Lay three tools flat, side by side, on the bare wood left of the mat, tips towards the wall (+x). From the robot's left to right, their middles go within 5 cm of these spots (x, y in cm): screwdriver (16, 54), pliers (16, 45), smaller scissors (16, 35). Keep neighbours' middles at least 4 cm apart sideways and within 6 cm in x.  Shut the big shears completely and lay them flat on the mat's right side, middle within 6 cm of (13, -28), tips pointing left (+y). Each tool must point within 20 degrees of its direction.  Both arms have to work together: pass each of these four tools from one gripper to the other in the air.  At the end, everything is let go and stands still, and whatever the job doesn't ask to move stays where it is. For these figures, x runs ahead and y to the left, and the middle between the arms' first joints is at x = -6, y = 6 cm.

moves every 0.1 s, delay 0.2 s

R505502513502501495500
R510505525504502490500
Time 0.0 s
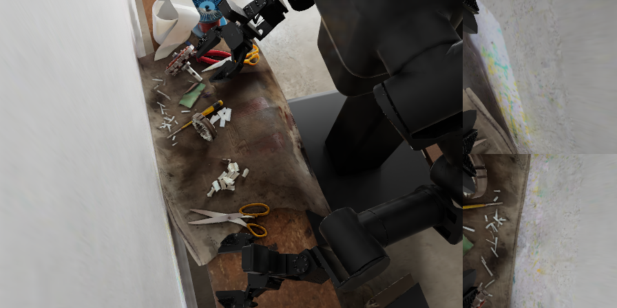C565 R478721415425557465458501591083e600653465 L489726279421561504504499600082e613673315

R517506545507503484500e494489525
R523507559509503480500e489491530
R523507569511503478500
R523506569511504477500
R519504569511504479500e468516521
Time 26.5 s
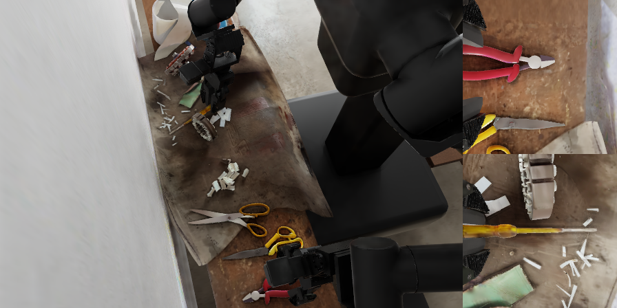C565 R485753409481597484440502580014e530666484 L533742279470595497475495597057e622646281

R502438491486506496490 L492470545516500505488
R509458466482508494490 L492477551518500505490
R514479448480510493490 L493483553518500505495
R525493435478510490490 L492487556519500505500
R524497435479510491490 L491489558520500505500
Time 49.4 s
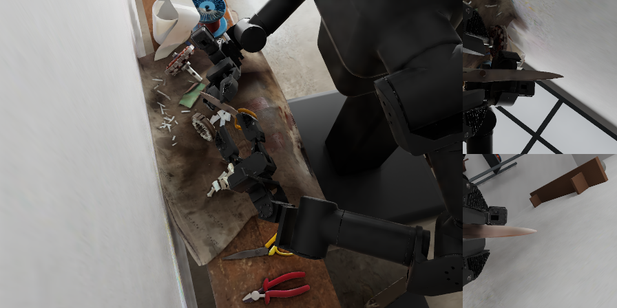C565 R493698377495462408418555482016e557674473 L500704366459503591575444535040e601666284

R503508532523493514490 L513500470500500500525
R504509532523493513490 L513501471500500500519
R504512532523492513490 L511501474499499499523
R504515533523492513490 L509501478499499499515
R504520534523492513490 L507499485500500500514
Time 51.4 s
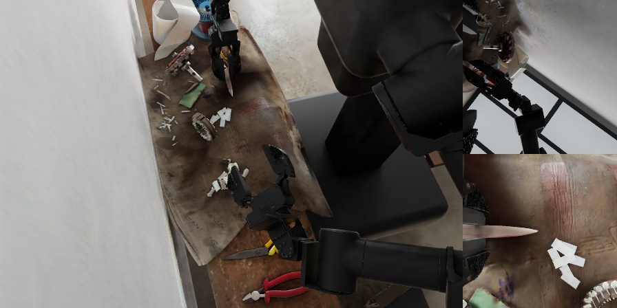C565 R498757436510589455403499477016e541641505 L509703347459504591575444535082e607655276

R499501501500500500518
R499500501500500500508
hold
hold
hold
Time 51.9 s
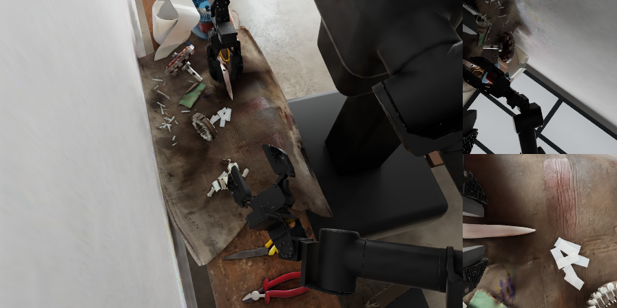C565 R498759436510589455403499478035e541642504 L509703347459504591575444535082e607655276

hold
R498492505
R498483509
R496470515500500501516
R497462519500500500516
R498468517500499500523
R500477512500499500516
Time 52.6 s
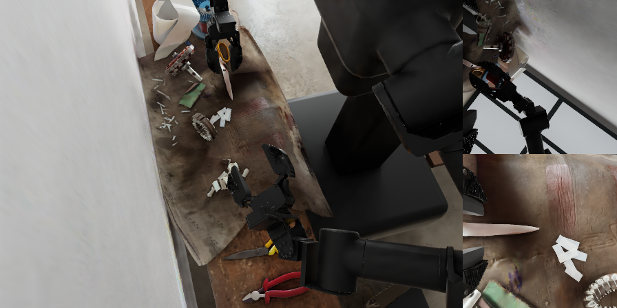C565 R496750441509589455402499479042e539633507 L509703347459504591575444535082e607655276

R502489506500500500510
R499496501
R500499500
hold
hold
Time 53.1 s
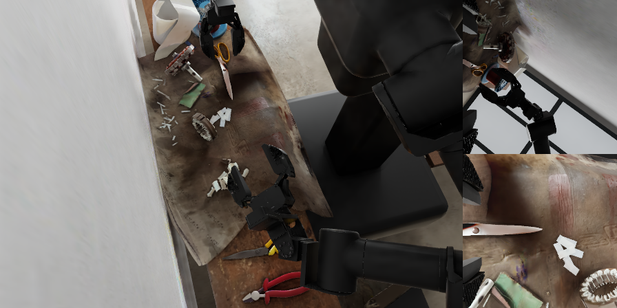C565 R496743445509589455403499478061e539624510 L509703347459504591575444535082e607655276

hold
hold
hold
hold
hold
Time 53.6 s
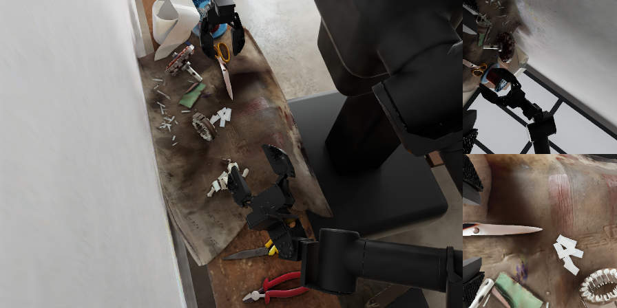C565 R496742445509589455403499478061e539624510 L509703347459504591575444535082e607655276

hold
hold
hold
hold
hold
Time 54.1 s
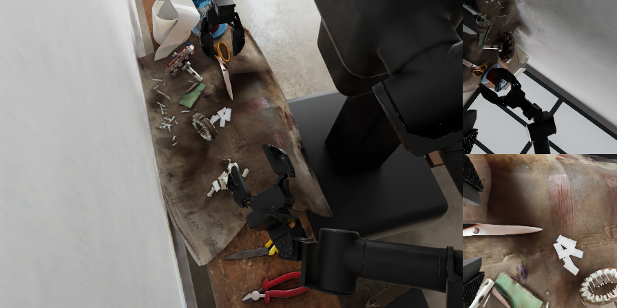C565 R496742445509589455403499478061e539624510 L509703347459504591575444535082e607655276

hold
hold
hold
hold
hold
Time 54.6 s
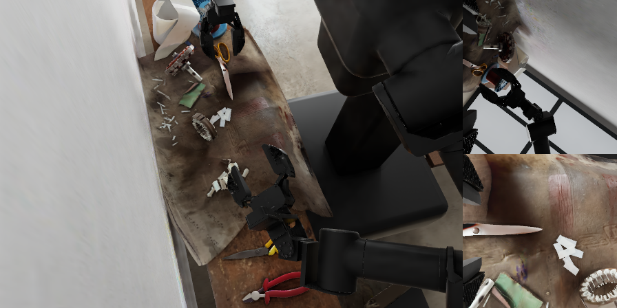C565 R496742445509589455403499478061e539624510 L509703347459504591575444535082e607655276

done
